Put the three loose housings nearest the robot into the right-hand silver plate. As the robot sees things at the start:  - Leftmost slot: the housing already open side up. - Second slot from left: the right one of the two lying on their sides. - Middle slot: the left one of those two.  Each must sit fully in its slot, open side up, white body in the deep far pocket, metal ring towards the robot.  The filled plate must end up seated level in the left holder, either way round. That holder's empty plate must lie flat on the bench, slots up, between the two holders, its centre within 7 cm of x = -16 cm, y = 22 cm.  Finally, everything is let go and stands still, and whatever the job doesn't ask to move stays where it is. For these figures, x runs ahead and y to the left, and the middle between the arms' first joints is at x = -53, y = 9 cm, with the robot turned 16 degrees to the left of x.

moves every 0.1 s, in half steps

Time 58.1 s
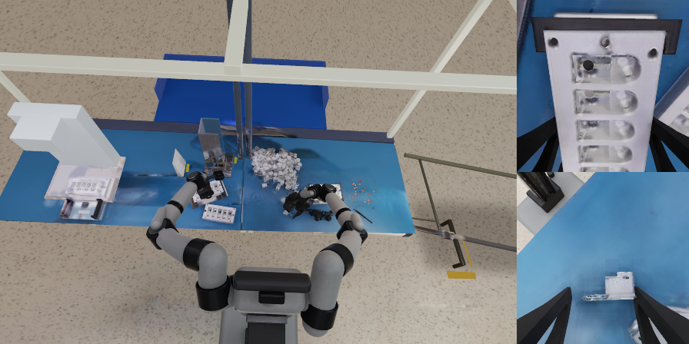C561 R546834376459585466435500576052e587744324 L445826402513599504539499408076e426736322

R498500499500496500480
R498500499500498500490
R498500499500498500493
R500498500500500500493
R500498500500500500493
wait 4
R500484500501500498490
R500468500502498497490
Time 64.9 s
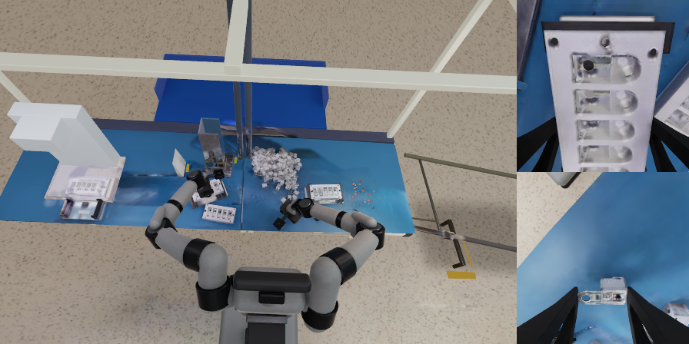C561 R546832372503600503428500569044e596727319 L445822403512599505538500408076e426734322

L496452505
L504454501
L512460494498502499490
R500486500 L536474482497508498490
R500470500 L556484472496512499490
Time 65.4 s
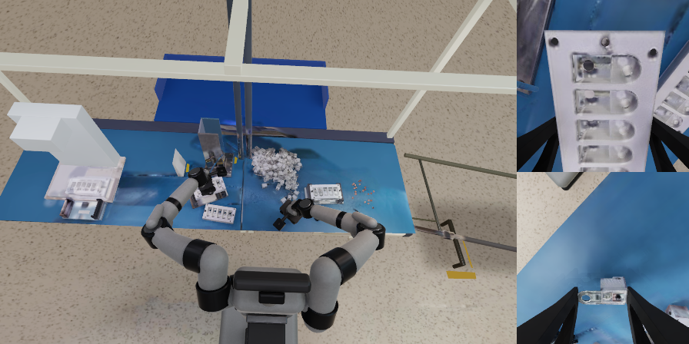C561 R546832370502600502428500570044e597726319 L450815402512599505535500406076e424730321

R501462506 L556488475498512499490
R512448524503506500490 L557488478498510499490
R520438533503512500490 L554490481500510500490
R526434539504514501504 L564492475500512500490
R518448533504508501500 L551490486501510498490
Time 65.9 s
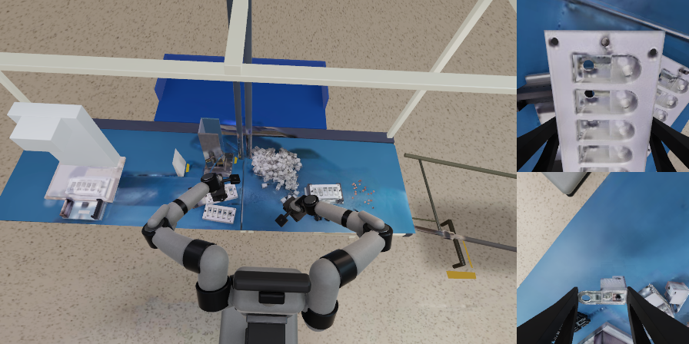C561 R549824370501600499433501574044e599721317 L463816395513599502526498403076e425730321

R523452532503512500490 L552490487501510498490
R528446536502518501490 L555490484502510501490
R538436546503522502504 L570492477500514500490
R530450540504516501500 L555492486501512498490
R532458534503516502490 L550490490502510501490
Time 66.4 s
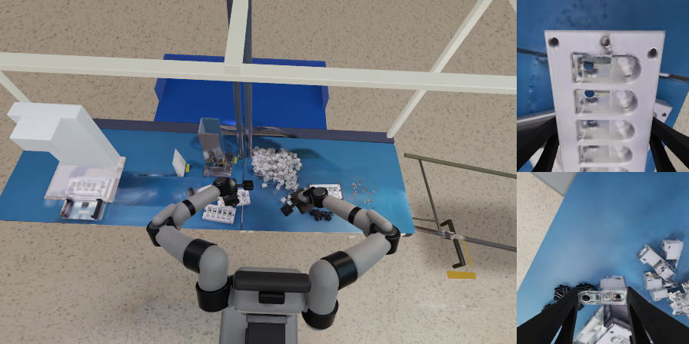C561 R555814375498600498445501583044e602716314 L479816389515599500516497401076e428731323

R535458536500520503490 L552490487503510502490
R548450546502524501504 L571490478503514500490
R535460536503516500500 L558490483501512498490
R534468538504516501490 L550492487502510501490
R543474542502520501490 L551492488503510502490
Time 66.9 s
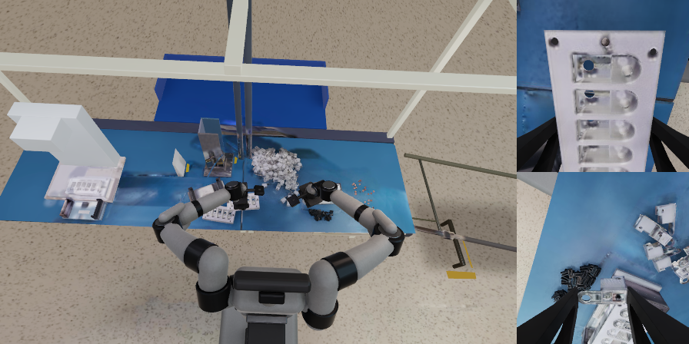C561 R564808382494600497459501591044e603714312 L491816384513599499507498400076e432733326

R554472551500524503504 L571492478500516500490
R538480533502516501500 L558492483500512497490
R538490533500516503490 L544508488500508500490
R546492542499520504490 L538528489
R559492552499524504504 L549538482500506500490
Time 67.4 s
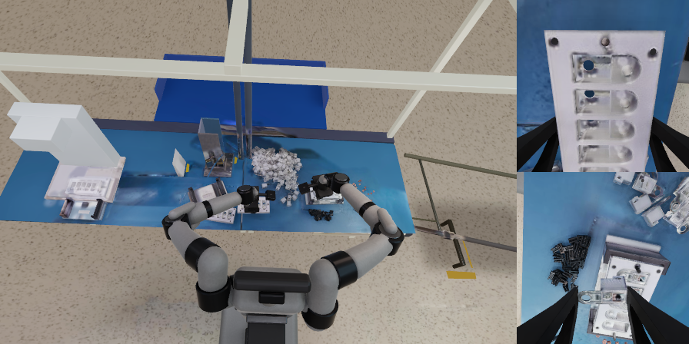C561 R577806390491600496478502598044e603716314 L504820380513599499500499400076e438737329

R554492548499522504500 L543544480
R542494544499520504490 L526540492
R534492538499516504490 L513532502
R526490532500512503504 L511524498
R515500526500508503500 L511516498
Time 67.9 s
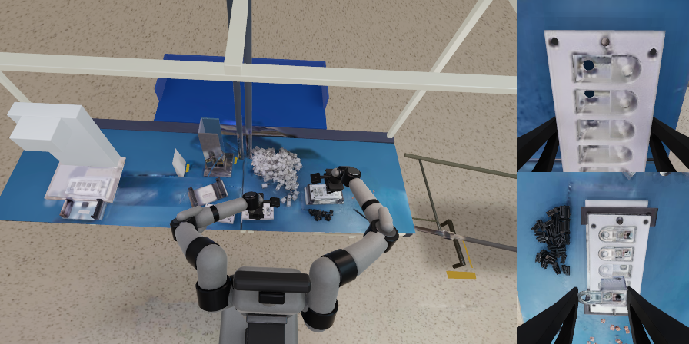C561 R589807398488599496495503600044e601719317 L508830377513599498499498400076e442744329

R507508520500504503490 L510510500
R504510515502502501490 L505506504
R506506515503502500504 L503506502
R506498519 L505502504
R504494518503500500490 L506500502
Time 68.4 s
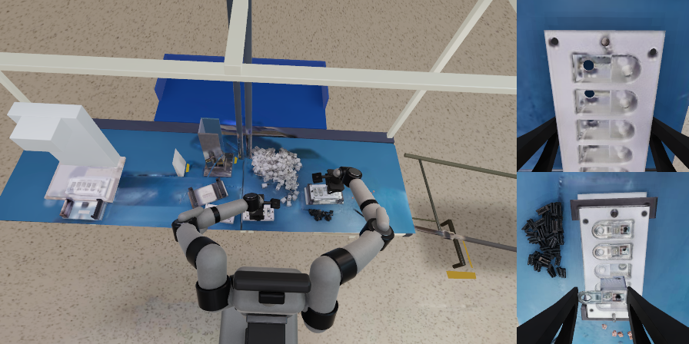C561 R590811399486599495499505600044e600723319 L508832377513599497499498400076e443745329

R499496514 L505500504
R498498513503498500504 L505500504
R499498512 L505500504
R500498513504498498490 L505500504
R500494513 L505498504
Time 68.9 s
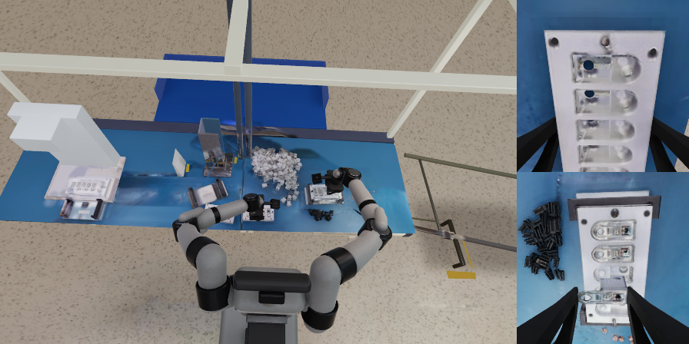C561 R590813399486599494499505600044e599724319 L508833377513599497498498400076e443746329

R499490514506498499504 L505496504
R499488514 L505496504
R499486514503498500490 L505496504
R499488514 L505496504
R500486513504500498504 L502496501
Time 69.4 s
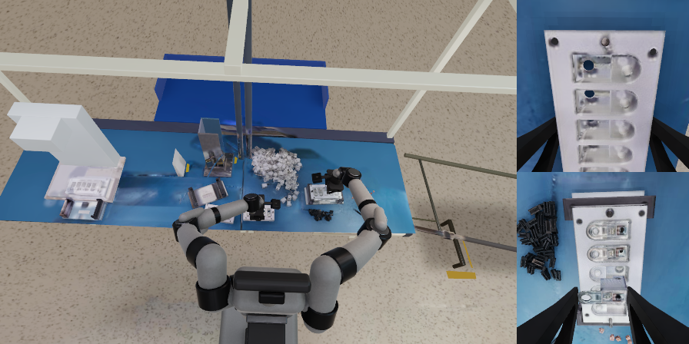C561 R591813400486599496499504600044e599724320 L509833377514599498498498400076e443746329

R500490507
R498492506503500500490
R502494504
R503496502500500500504
R502496504
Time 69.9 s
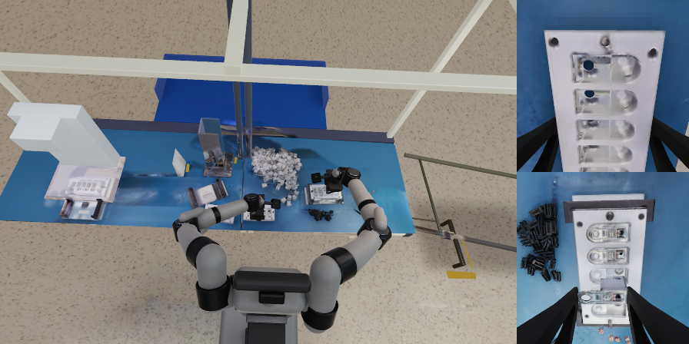C561 R590813400486599496498504600044e599724319 L509833377514599498498498400076e443746329

R502496504500500500490
hold
R497500500500500500504
hold
R498500499500500500490
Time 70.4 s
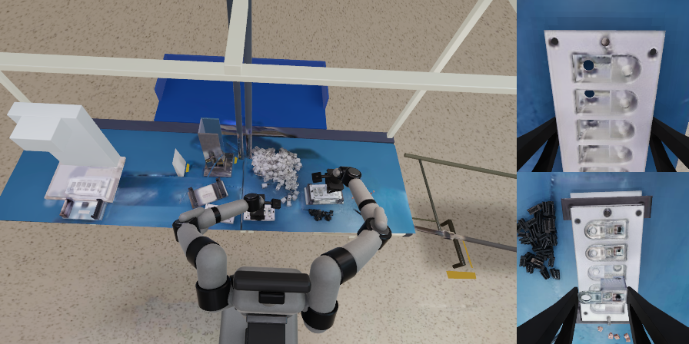C561 R591813401487599496499503600044e599724320 L509833377514599498498499400076e443746329

R500504500
R499510502500500500504
R498512499
R498512499500500500490
R500516497
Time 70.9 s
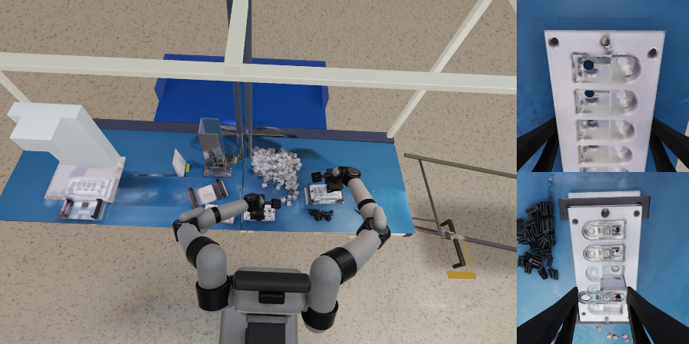C561 R590813401487599497498503600044e598724320 L509833377514599498498498400076e443746329

R500520497500500500504
R498518496
R498516496499500502490
R500516497
R500516497500500500504
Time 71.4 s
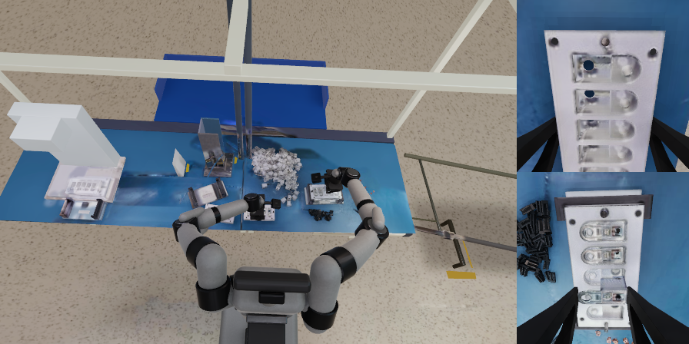C561 R590815401487599497498503600044e597726321 L509833377514599498498498400076e443746329

R499516494
R500514497500500500490
R500514497
R498514496499500502504
R498512496
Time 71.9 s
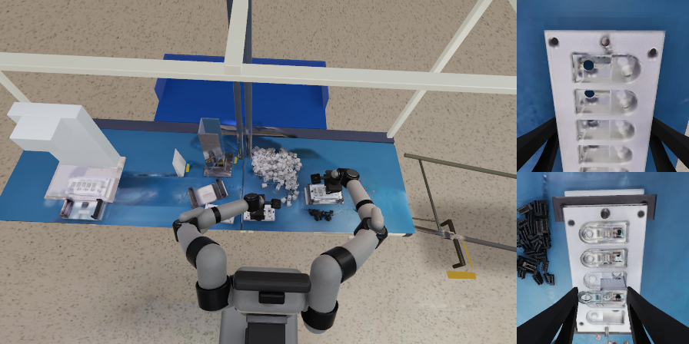C561 R590817401487599496498503600044e597727321 L509833377514599498498498400076e443746329

R500510497500500500490
R501510498
R501510498500500500504
R501510498
R501510498502500501490
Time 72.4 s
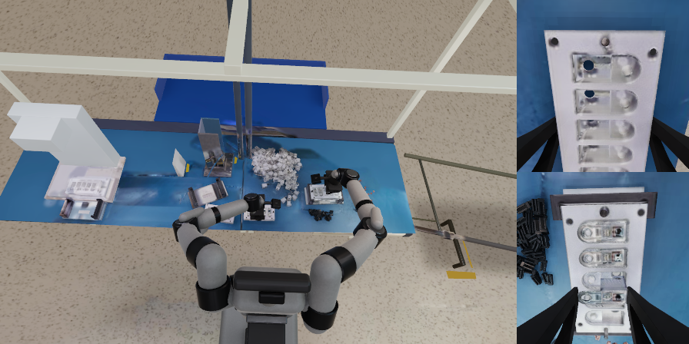C561 R591818402487599497498503600044e597727321 L509833377514599498498498400076e443746329

R500512500
R501512498499500502504
R501514498
R498514496500500500490
R496518495
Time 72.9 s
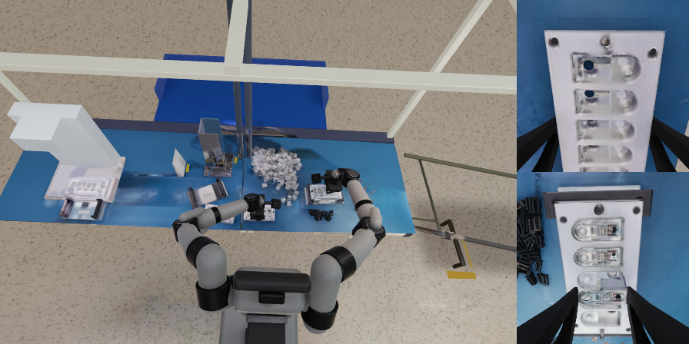C561 R591818403487599498498502600044e596728322 L509833377514599498498498400076e443746329

R498522493497500500504
R498526493
R500500500500500500490
R500500500500500500504
hold
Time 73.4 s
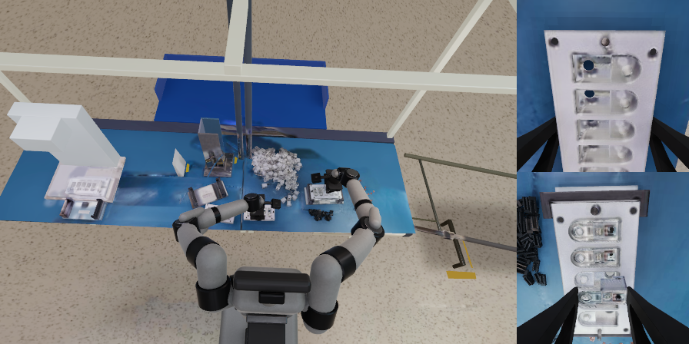C561 R591818403487599498498502600044e595729322 L509833377514599498498498400076e443746329

R500506497
R500506497
R500492497
R500476497
R497454490
R500434487499502502500
R504446491
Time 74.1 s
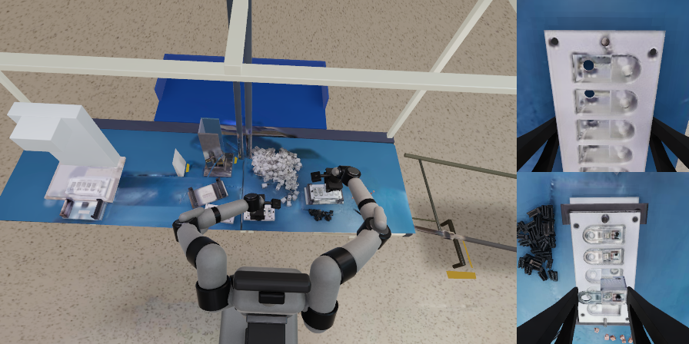C561 R589810402486599497497502600044e598724320 L509833377514599498498498400076e443746329

R508470493
R503500492
R499512494
R500514497
R499518494
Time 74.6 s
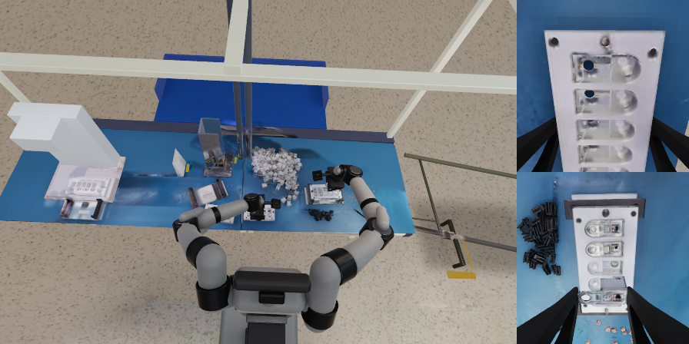C561 R590809401486599497498503600044e599722319 L509833377514599498498498400076e443746329

R499514494
R500512497
R501514498
R500516500
R498510499
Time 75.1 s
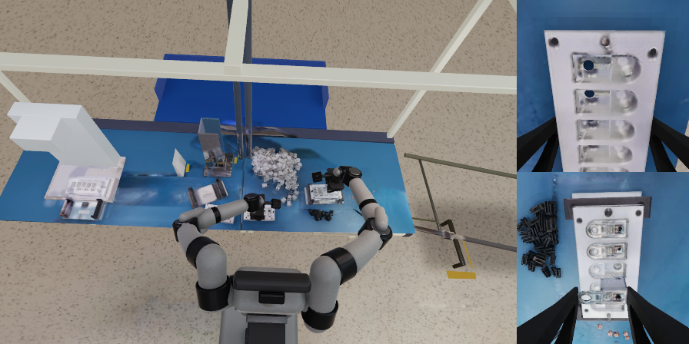C561 R591811401487599496498503600044e599723319 L509833377514599498498498400076e443746329

R498504499
hold
hold
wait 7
R500506500
R502510501498502499500
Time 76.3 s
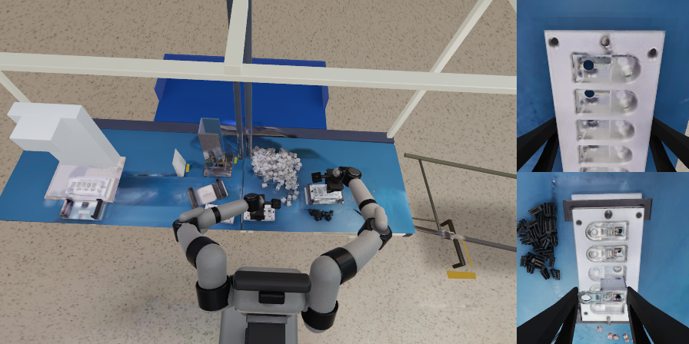C561 R590812401486599497498503600044e599724319 L509833377514599498498498400076e443746329

R502512501
R503510502
R502510501
R503510502
R500512503
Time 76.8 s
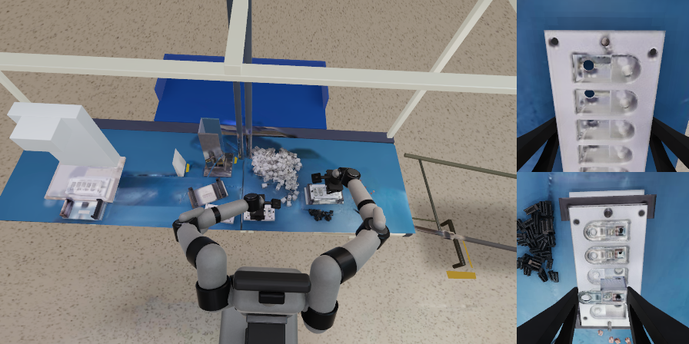C561 R590815401487599496499504600044e598725320 L509833377514599498498498400076e443746329

R500510503
R500510500
R502510501
R503508502
R502508501
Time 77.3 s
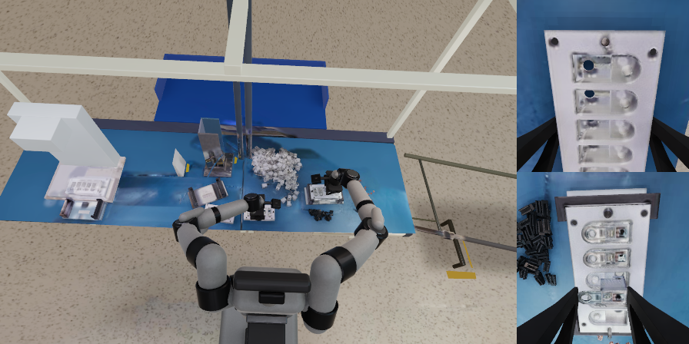C561 R590817401487599496499504600044e597727321 L509833377514599498498498400076e443746329

R500506503
R502504501
R502504501
R502504501
R503504502
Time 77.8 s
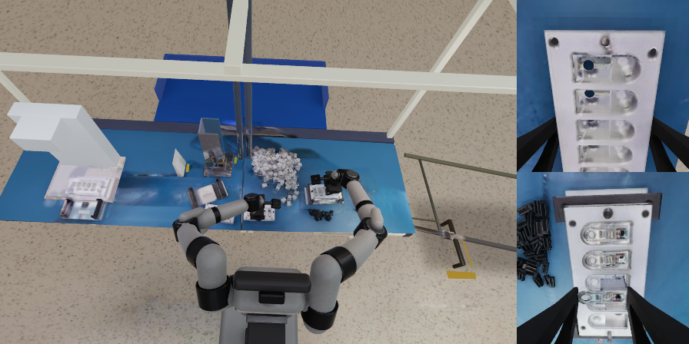C561 R590818401486599496499504600044e597728321 L509833377514599498498498400076e443746329

R503504502
R503502502
R503502502
R502504504
R502504504
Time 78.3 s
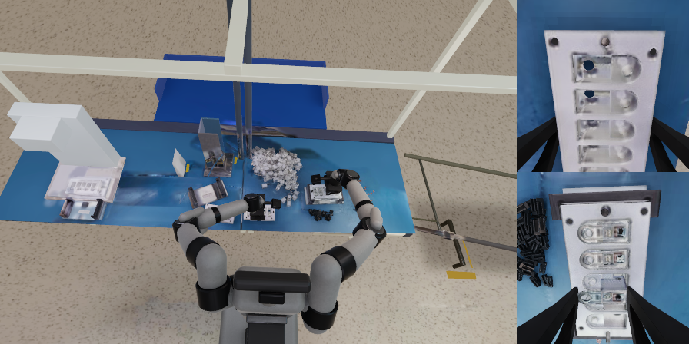C561 R591819401487599496499504600044e596728321 L509833377514599498498498400076e443746329

R502504504
R500506503
R500510500
R501512498
R502512501
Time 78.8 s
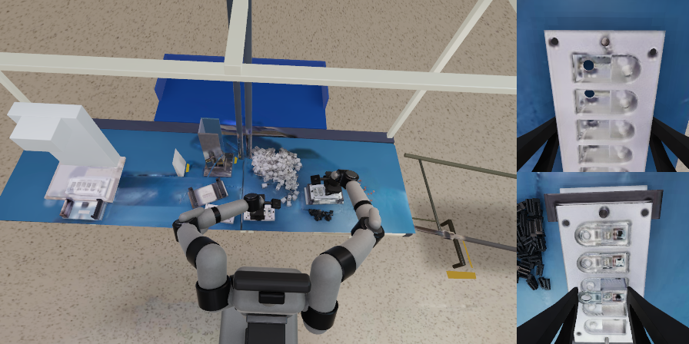C561 R591821401486599496498504600044e596729322 L509833377514599498498498400076e443746329

R502512501
R502510501
R503506500
R503502500
hold
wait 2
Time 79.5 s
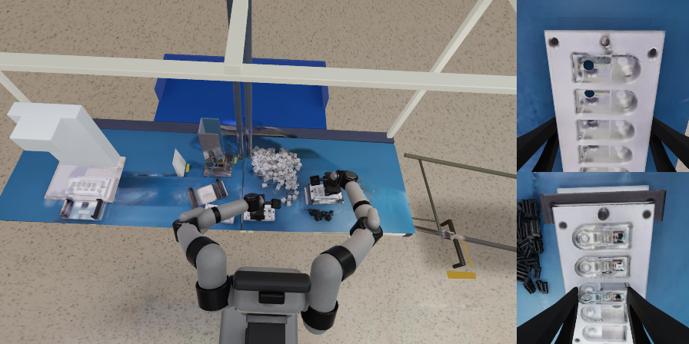C561 R590822402486599496498504600044e595730322 L509833377514599498498498400076e443746329

L500502500500500500515
L500502500500500500515
L500500500500500500512
L500504497
L501506496
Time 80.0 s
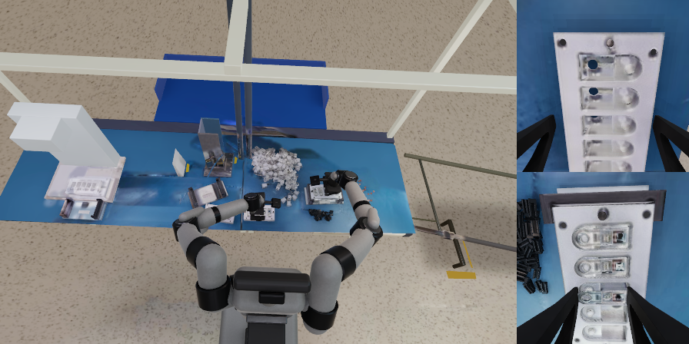C561 R590822402486599496498504600044e595730322 L509832378514599499498499400088e443745329

L498506496
L500504497
L500494497
R502500501501500498490 L501484498
L496468499
R500498500500500500504 L484454501
R500500500500500500515 L460452500
R500500500500500500515 L441454498
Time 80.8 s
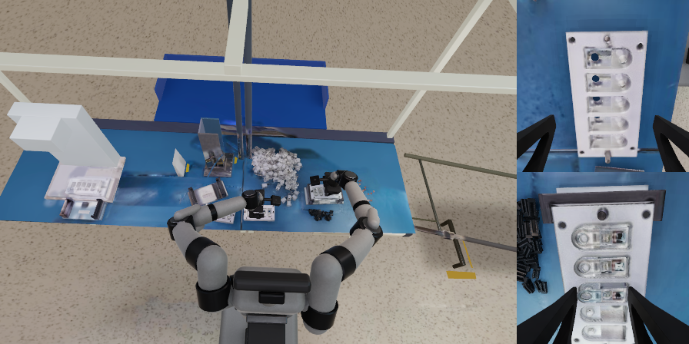C561 R590822402487599496498503600051e595730322 L507823378515599499496500400088e439740329

R499500502500500500511 L452474497
R499490502 L452476501
R501484498 L451472498
R498482499 L440470500
R499484502 L456482502
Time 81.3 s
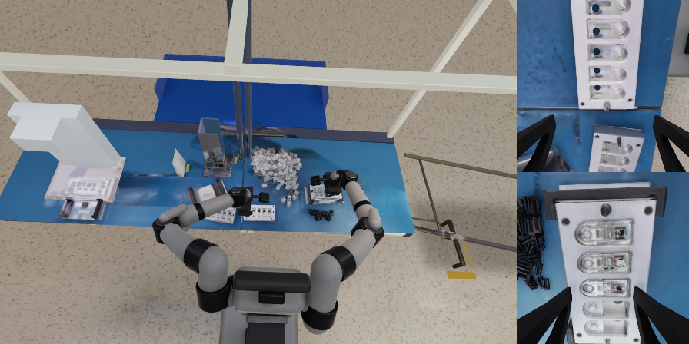C561 R591821401488599497498503600056e596729322 L494817378513599499498500400088e430732325

R496478505503500502534 L470486497
R494476501503498502534 L476486495
R496472502502498501521 L470484500
R496474505 L472486501
R496480505 L481488498
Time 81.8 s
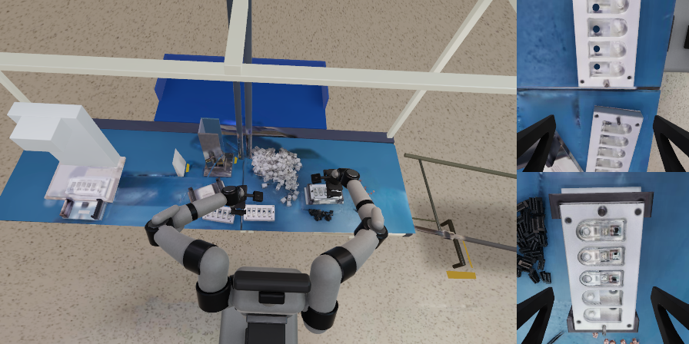C561 R591816402488599498497501600089e597727321 L488814378513599499497499400088e427729322

R494484501500500503500 L487490498
R496486499 L487492498
R496488499 L490492497
R497488500502500501500 L490492497
R494488501 L491492498
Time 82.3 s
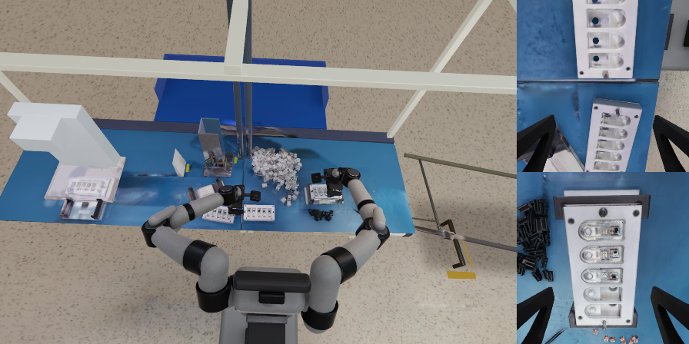C561 R591814402487599499497501600089e598725320 L485812378513599499497499400089e425727321

R496486502 L488492499
R496488502 L494494498
R494492501 L497496498
R496496499
R496496499
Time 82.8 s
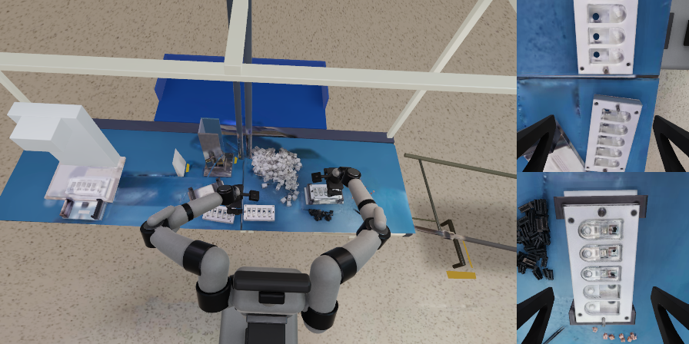C561 R591813402487599499497501600089e598725320 L484812378513599499497499400089e424726320

R496496499
R494496501
R497496500
hold
hold
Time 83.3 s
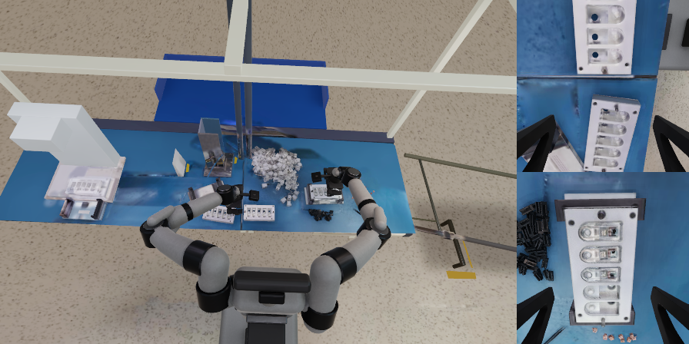C561 R590813402486599499497501600089e598725320 L484812378514599498498499400089e424726320

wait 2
R500512500
R500524500
R501538498500498500500
R497544498
R495542496
R494526498
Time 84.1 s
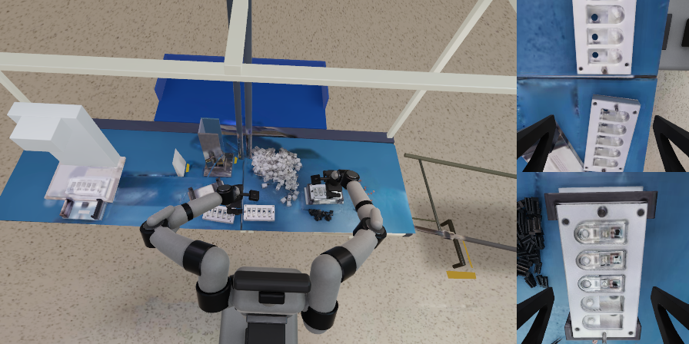C561 R591819402487599499498501600089e597728321 L484811378514599498498499400089e424726320

R496520499
R497520500
R498524499
R500522497
R498520499
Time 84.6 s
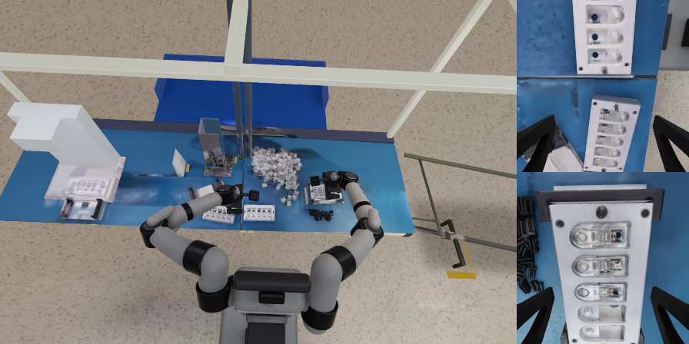C561 R591823402487599499497501600089e595730322 L484811378514599498498499400089e424726320

R498514499
R497514498
R496516499
R497518498
R497514498502498501473
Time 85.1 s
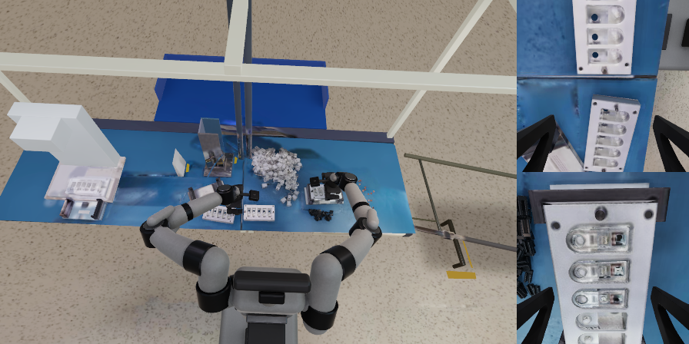C561 R590825402487599499497501600084e595732323 L484811378514599498498499400089e424726320

R498508499502498501473
R500506500500498500485
R498506499500498500488
R500506497500498500488
R501506498500500500488
